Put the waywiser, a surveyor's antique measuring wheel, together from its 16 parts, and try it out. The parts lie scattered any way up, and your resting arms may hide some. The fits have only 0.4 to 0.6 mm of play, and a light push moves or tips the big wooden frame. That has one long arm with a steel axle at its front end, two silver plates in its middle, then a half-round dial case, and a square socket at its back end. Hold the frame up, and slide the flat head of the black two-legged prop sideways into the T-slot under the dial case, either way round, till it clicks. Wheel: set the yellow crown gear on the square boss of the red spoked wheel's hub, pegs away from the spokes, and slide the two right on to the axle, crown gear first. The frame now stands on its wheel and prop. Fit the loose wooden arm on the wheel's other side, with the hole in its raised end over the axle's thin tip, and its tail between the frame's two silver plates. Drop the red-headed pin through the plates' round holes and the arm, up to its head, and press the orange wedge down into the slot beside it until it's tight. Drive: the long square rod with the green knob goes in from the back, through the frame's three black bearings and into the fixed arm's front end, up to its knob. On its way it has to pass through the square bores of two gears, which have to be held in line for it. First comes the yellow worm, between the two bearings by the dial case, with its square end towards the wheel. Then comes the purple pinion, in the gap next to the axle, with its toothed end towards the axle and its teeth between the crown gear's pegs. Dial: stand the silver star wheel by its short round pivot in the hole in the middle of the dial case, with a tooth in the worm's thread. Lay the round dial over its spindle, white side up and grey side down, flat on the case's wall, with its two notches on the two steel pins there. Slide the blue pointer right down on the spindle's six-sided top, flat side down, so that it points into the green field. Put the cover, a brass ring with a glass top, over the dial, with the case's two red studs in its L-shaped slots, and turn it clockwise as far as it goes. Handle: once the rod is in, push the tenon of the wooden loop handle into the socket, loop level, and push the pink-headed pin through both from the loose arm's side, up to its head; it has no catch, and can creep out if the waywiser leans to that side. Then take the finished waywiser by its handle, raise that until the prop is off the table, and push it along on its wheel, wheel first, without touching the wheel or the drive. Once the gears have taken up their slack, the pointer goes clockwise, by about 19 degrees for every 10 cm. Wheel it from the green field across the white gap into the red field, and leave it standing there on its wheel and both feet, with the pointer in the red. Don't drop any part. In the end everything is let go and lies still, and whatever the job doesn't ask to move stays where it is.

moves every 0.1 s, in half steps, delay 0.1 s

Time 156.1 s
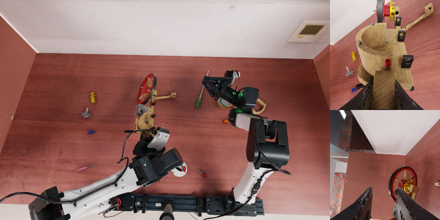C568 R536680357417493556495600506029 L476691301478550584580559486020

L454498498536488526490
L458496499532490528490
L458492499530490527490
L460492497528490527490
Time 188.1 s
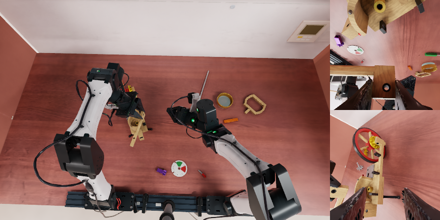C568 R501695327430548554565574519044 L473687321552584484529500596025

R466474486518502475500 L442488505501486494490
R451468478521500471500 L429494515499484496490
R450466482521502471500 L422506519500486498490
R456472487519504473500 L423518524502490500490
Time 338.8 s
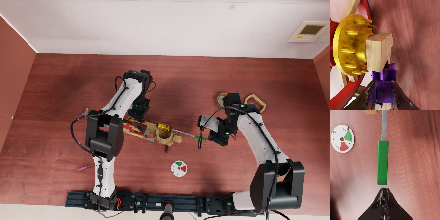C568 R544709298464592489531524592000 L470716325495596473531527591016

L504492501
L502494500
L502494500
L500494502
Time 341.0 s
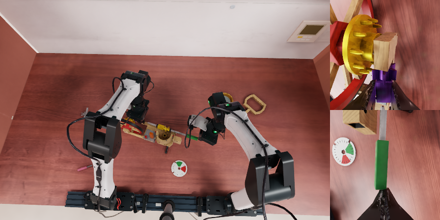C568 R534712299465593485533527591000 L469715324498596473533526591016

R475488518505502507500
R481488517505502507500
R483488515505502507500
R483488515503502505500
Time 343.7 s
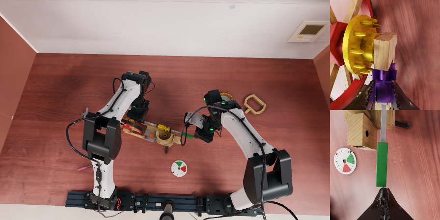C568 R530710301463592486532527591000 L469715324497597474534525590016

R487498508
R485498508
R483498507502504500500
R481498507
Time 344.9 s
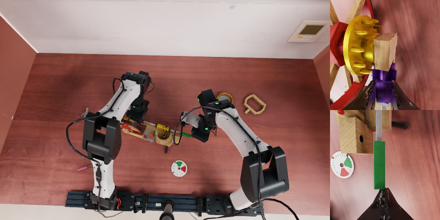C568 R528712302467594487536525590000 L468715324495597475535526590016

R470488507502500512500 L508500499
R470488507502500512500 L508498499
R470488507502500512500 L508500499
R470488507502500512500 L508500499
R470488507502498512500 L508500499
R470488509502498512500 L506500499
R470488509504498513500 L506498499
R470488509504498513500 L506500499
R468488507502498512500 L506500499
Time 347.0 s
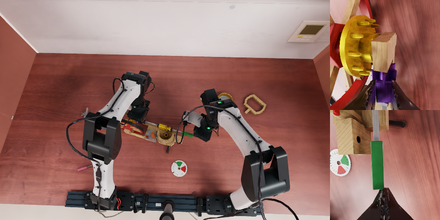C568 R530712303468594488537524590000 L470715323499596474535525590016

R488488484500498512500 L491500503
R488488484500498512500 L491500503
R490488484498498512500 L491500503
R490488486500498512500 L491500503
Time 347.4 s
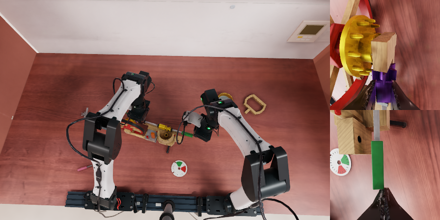C568 R530712303467594487536525590000 L470715323499596474535525590016

R491488490500500510500 L491500503
R497490493 L491500503
R500496498 L489500504
L487500504
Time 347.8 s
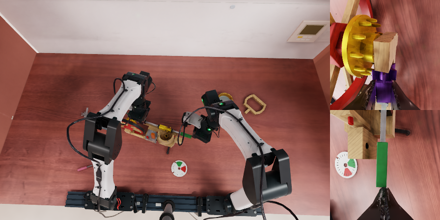C568 R528710301462592487534527590000 L471715323499596474536525590016

L489500504
L489500504
L489500504
L489500504501500504520
L491500503501500504520
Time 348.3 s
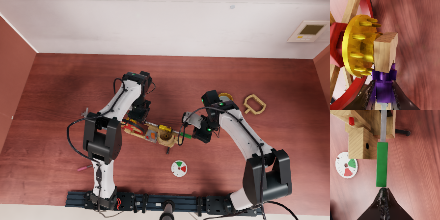C568 R528710301462591487534527590000 L471715323499596474536525590017

L493500503499500504516
R504502499 L493500505
R506502499 L495502505
R506502499 L496504501
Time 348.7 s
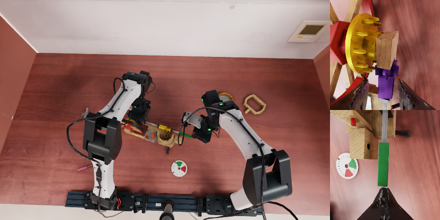C568 R528710301461591487534527590000 L471715323498596474536525590035

R500504498 L498504500
R494506497 L498504500
R489506502501502496500 L500504500
R483504503 L500504500
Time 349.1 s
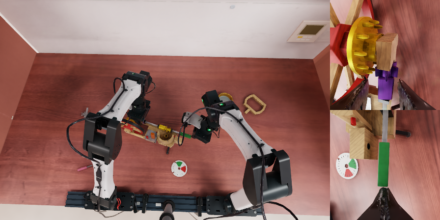C568 R527710301461591487534527590000 L470715323497597474536525590035

R477504506 L500504500
R474504508 L500504500
R471504514 L500504500
R471504517 L500504500
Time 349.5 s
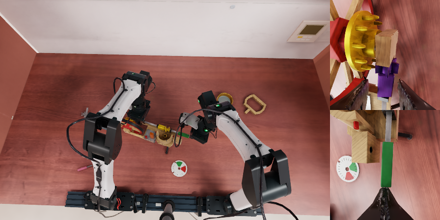C568 R524711300462592487534526590000 L470714323497597474536525590035

R470504521 L500504498
R471504526 L500504498
R473504526 L500504498
R474504524
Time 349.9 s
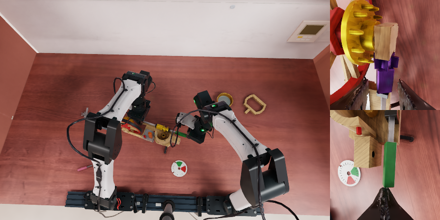C568 R521711301462592487534526590000 L470715323497596474536525590035

R474504524
R474504524
R478504523
R482504521
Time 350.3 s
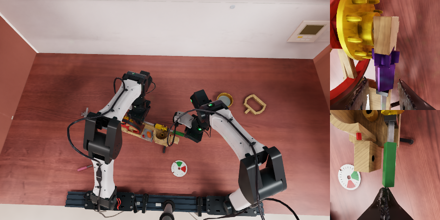C568 R519710302462592487534526590000 L470715323497596474536526590035

R487504520
R489504520
R489504518
R489504518
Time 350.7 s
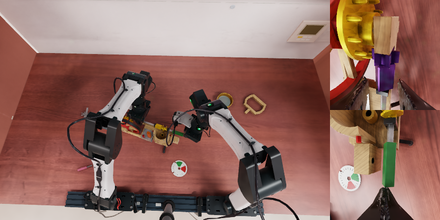C568 R519710302462592487534526590000 L470715323497596474536526590035

R492504513
R495504507
R499502506
hold
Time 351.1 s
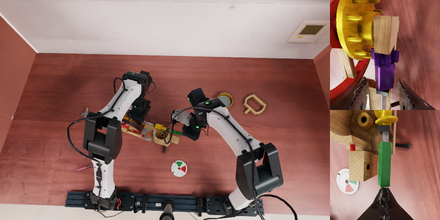C568 R517711304462592487535527590000 L470715323497596474536526590035

hold
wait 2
R496500501
R489500504
R483500503
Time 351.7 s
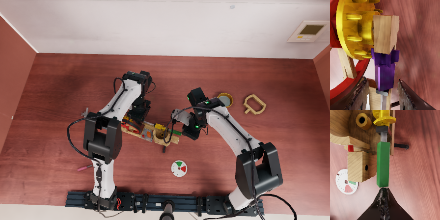C568 R517711305463592488535526590000 L470715323497596474536526590035

R481502503
R483502503
R483502503500502502500
R488500502
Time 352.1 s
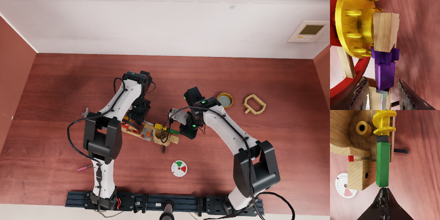C568 R514711306463592488535525590000 L470715323497596474536526590035

R492500499
R496500497
R496500497
R496500497
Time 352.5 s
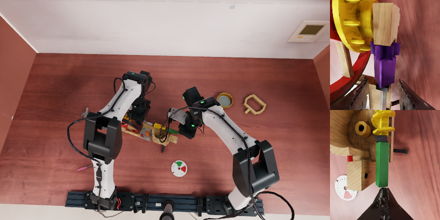C568 R513711306463592489536525590000 L470715323497596474536526590035

R496500497
R496500497
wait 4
R512492498500500500500 L499490508
R527486498502500498500 L495480515500498500500
R532478493 L495458528
R535468485500500500500 L491440531
R528468488 L470450544509512497500
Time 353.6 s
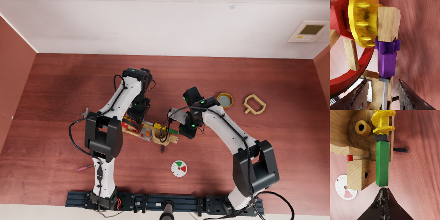C568 R515711305463592487536527589000 L470709325496596471535528589035

R521470495 L453470553511528496500
R517476497506498501500 L433492550508542499500
R517480497 L422504542506552501500
R516480499 L417504537504558503500
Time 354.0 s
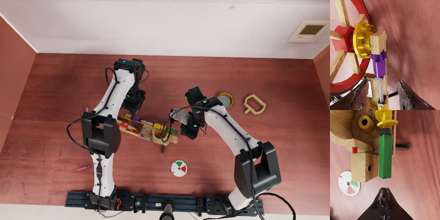C568 R516710305463592487536527589000 L464705331496597476544523587035

R512484500 L415500535504562503500
R509492497 L413500534501564504500
R507500497 L412502530499564504500
R505504497 L412506528495564505500
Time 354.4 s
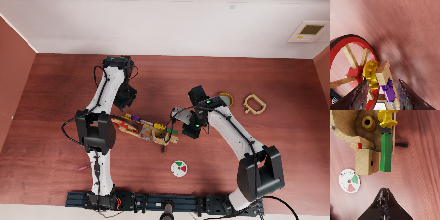C568 R517707305462592489535525590000 L450706336489597479568523570035

R505504497 L411506524493562505500
R503504496 L411508522489562504500
R503504496 L412508520487562504500
R503504496 L414512520485562504500
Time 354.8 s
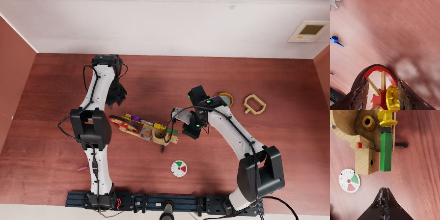C568 R517707305462592489535525590000 L438708338484596478582526551035

R503504496 L414516518485562504500
R503504496 L414518516483560503500
R503504496 L414520516481558503500
R502502498 L414522516480558501500
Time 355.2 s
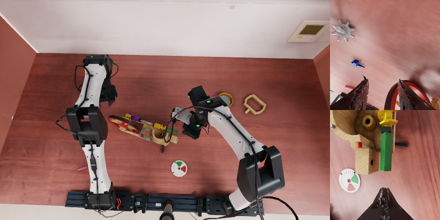C568 R517707305462592489535525590000 L426711340478594475592529526035

L417522511478556500500
L438514508484544501500
L446510505486538502500
L452508506488534500500
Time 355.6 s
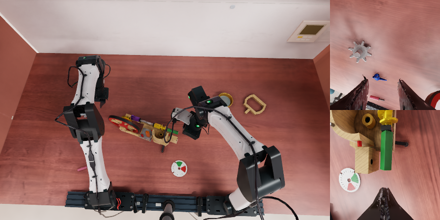C568 R518707305463592489535525590000 L414715340472591471596529499035

L452510506488530500500
L455510503488526500500
L465506502490520500500
L471502503492520501500
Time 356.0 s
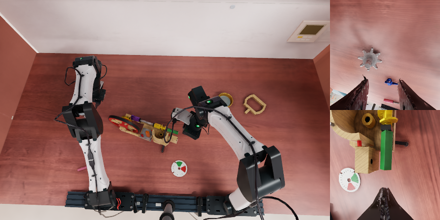C568 R518707304463592489535525590000 L409717340470590469595527487035

L473502504492520501500
L471502501490522500500
L469504501490522500500
L469504501490522500500
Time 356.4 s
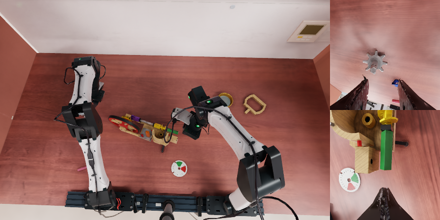C568 R518707304463592489535525590000 L406718341468589469594526477035

L473502502492518501500
L480500501496512501500
L486498502498508502500
L488498502
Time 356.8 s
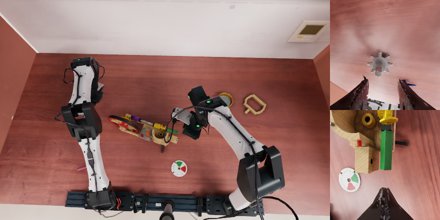C568 R518707304463592489535525590000 L404719340467589468592524471035

L488498502
L488498502
L489498502
L493498503
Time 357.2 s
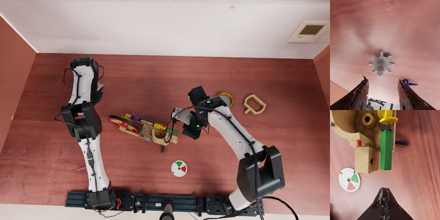C568 R518707304463592489535525590000 L403718340466588468592524469035

L497500504
hold
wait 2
L494510497502498500500
L489518490504496503500
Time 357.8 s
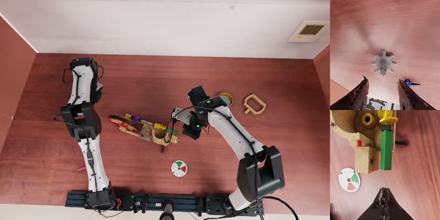C568 R518707304463592489535525590000 L403718341465588469592525469035

L487526482
L488518476
L490502484
L494492489
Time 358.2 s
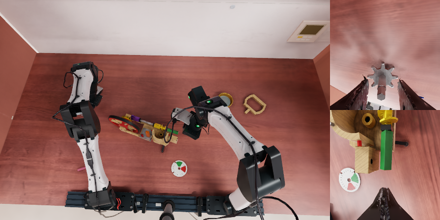C568 R518707304463592489535525590000 L400726339465588467592525470035

L495486491
L495486491
L496490489
L496490489
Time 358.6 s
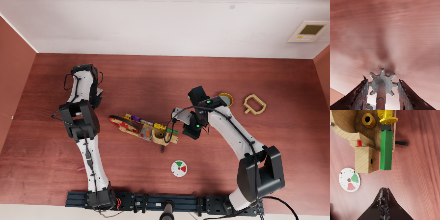C568 R518707304463592489535525590000 L400729338465587466592525470035

L495484491
L497478493
L499474496
L501472496
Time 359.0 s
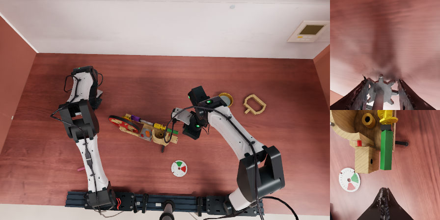C568 R518707304463592489535525590000 L399731338465587466592525470035

L501472496
L501472496
L501472496
L500474498
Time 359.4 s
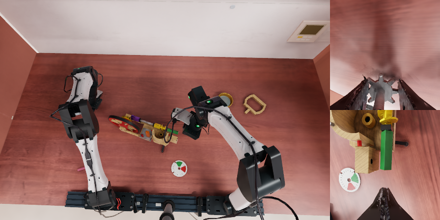C568 R518707304463592489535525590000 L399730337465587466592525470035

L500480500
L500490500
hold
L500504498
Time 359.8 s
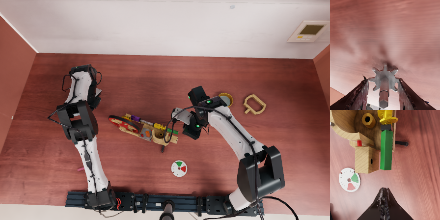C568 R518707304463592489535525590000 L399727338465588468592526471035

L500504498
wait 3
L500502500498500500466
L500502500498500500466
L500502502498500500488
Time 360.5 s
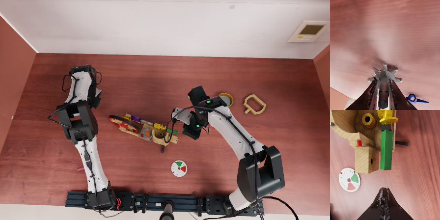C568 R518707304463592489535525590000 L399727337465588468592526470011

L501504504500500498492
L501504504500500498492
L501504504500500498492
L501504504
L502504502
L502506500
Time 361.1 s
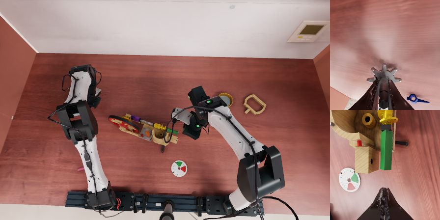C568 R518707304463592489535525590000 L399726338464588469592527471009

L502506498
L502508498
L503508496
L501506496
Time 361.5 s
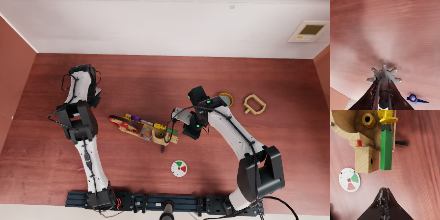C568 R518707304463592489535525590000 L399727338465588469592526471009

L501504496
hold
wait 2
R499494528501512506500 L503488505502500500492
R497486554504522515500 L508472511504500499492
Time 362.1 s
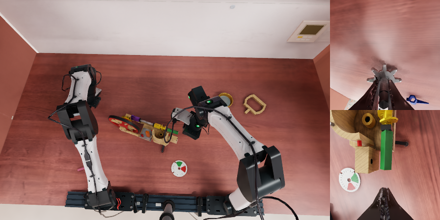C568 R518707305463592489536525590000 L399727338465588468592526470009

R517478568503532517500 L513450516507500497492
R533476572505538517500 L519434519511500498492
R524488549500526512500 L534428514514500500492
R505492529501514508500 L545420509518496503492
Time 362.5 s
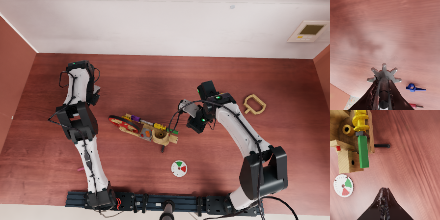C568 R524705313457590499550525583000 L400720338467589468593524471009

R491494517501504506500 L547418510520496503492
R488496514501502506500 L550398514530494505492
R488496514501502506500 L550390516536492504492
R488496514 L553384513538492504492
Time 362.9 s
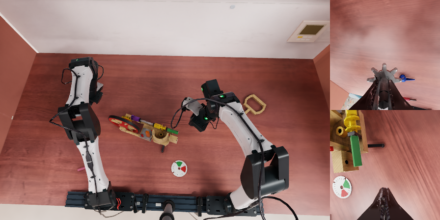C568 R524704314456590499551526582000 L406714339467590472593525472009

R490498513 L561390508538492502492
R495502507 L571402502536492502492
R497506504 L573412498535490500492
R498506502 L578426493533488497492
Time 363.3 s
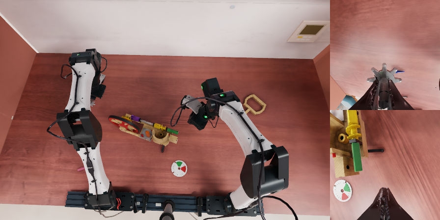C568 R522703315454589500551526582000 L416698341466593488593531478009

L583434485531488495492
L586440484532488493492
L590448481530488493492
L591456475528486490492
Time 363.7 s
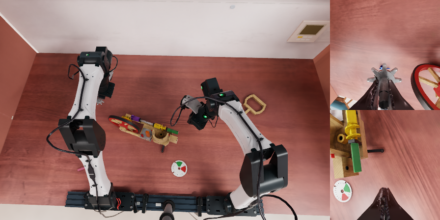C568 R522704316454589500551527582000 L429692339468595498594531484009

L592464471526486490492
L591470466524484488492
L587472462523484486492
L586474457523484486492
